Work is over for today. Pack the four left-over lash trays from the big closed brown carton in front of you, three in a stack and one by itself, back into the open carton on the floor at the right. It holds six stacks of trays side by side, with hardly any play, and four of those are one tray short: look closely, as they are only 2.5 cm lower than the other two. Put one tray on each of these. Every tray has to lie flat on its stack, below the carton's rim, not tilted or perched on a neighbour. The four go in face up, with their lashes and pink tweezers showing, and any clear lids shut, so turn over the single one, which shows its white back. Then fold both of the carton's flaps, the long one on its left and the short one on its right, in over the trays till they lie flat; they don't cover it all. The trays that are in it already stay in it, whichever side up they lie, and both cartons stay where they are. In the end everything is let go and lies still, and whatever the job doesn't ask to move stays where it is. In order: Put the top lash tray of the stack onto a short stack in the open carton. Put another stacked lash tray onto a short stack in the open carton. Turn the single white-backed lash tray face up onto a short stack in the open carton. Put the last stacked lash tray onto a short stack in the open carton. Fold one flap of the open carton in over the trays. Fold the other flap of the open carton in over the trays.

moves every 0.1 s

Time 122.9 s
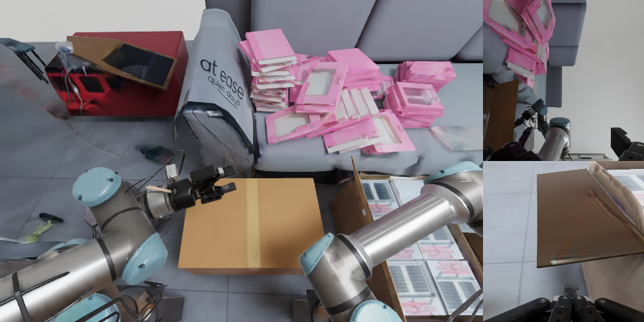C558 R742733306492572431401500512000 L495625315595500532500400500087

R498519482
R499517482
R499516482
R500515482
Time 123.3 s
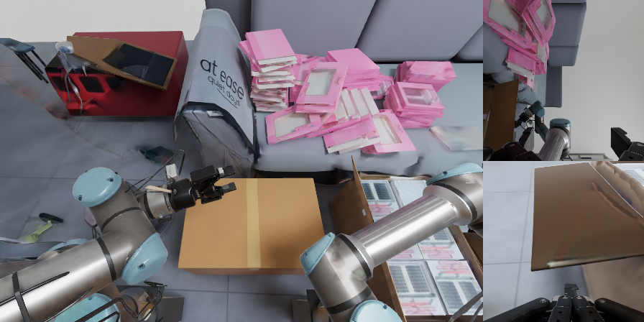C558 R741738302491572431401500512000 L495625315595500532500400500087

R500515482
R500515482
R499515482
R499508485
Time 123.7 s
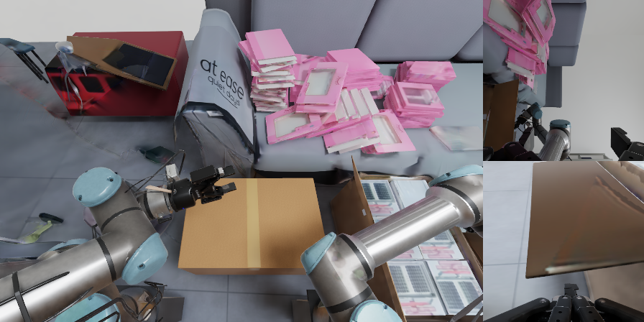C558 R741742298491572431401500512000 L495625315595500532500400500087

R499501488
R499491492
R499484495
R498479497
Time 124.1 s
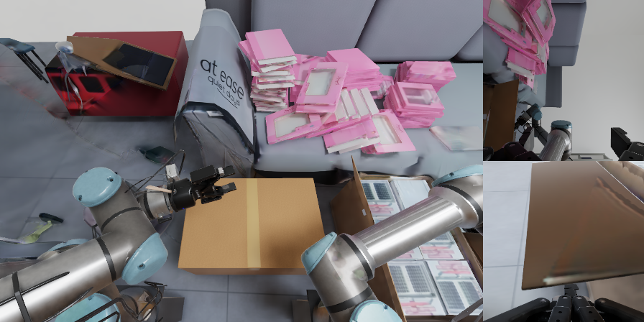C558 R741742296491572431401500512000 L495625315595500532500400500087

R498476498
R498474498
R498473499
R497473499
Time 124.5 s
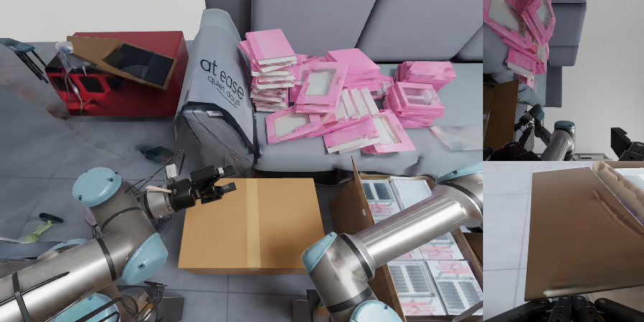C558 R740736295492572431401500512000 L495625315595500532500400500087

R497473499
R497473499
R497473499
R497473499
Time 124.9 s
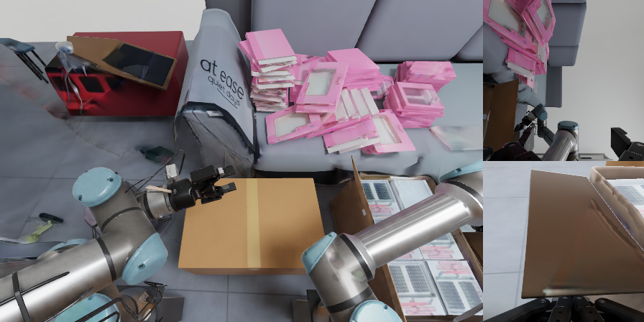C558 R740730295492572431401500512000 L495625315595500532500400500087

R497473500
R497474500
R496474500
R495473500
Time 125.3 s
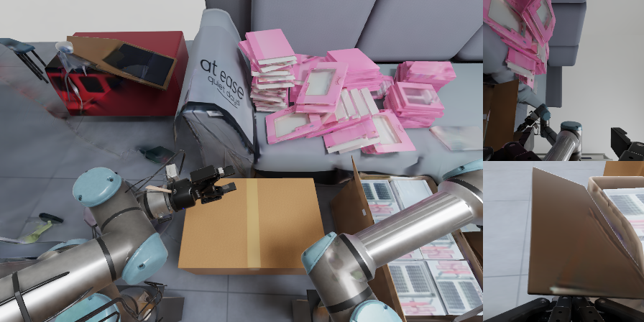C558 R739724295491572431401500512000 L495625315595500532500400500087

R495474500
R493474500
R491475500
R490476499
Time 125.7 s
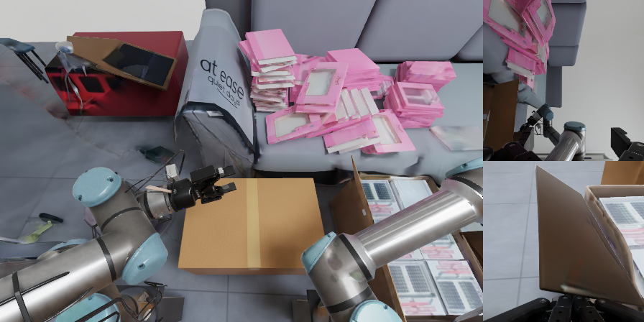C558 R738719295492572431401500512000 L495625315595500532500400500087

R489477499
R487478499
R486479499
R484479499
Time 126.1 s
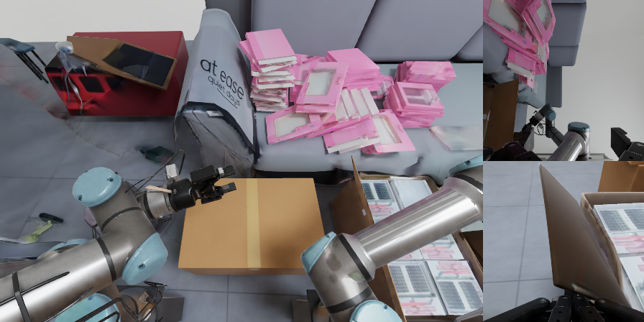C558 R735714295491572431401500512000 L495625315595500532500400500087

R484480500
R483481500
R482482500
R480484499
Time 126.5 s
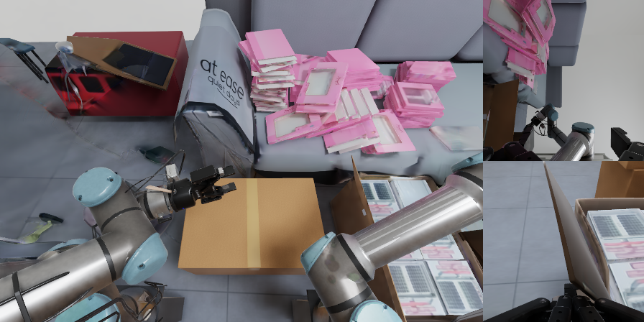C558 R731710295491572431401500512000 L495625315595500532500400500087

R479485499
R478486499
R477487499
R477488499
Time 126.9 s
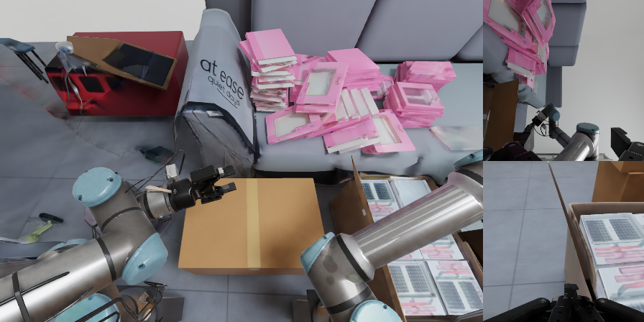C558 R726707295491572431401500512000 L495625315595500532500400500087

R477490499
R476491499
R476493499
R475495499
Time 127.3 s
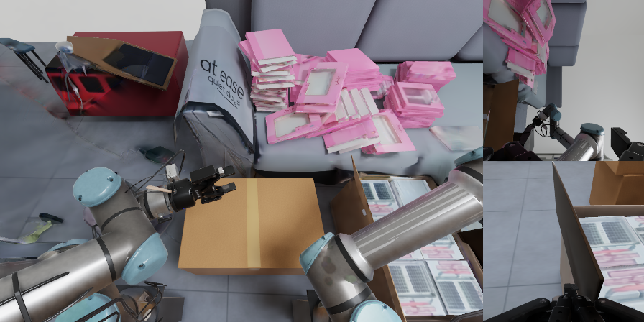C558 R721705294491572431401500512000 L495625315595500532500400500087

R475496499
R475498499
R475499499
R475501500
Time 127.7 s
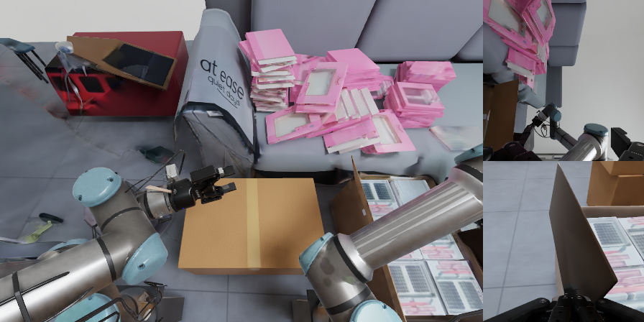C558 R715705294491572431401500512000 L495625315595500532500400500087

R476502500
R476504500
R477506499
R477508499
